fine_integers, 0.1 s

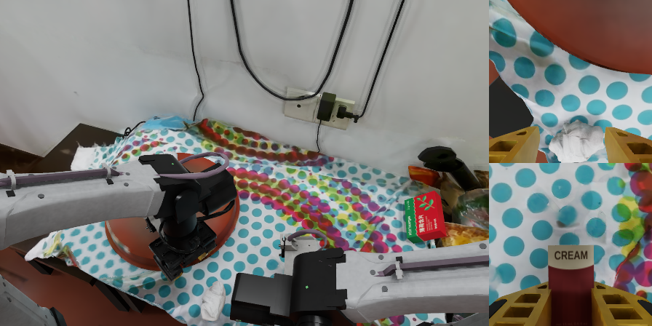R 113 -98 83, 46 -7 -88, -2 -100 7, 21. L 167 108 83, -4 4 -100, 68 -73 -5, 45. Camera -97 -6 674, 66 1 -75, 1 -100 0
11288,-9842,8274,29795,-36,7271,2090,16686,10797,8264,-28772,-11386,332,4531

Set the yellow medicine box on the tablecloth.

11060,-9900,10555,30024,-188,7487,826,17917,10671,9780,-29479,-9645,265,7826
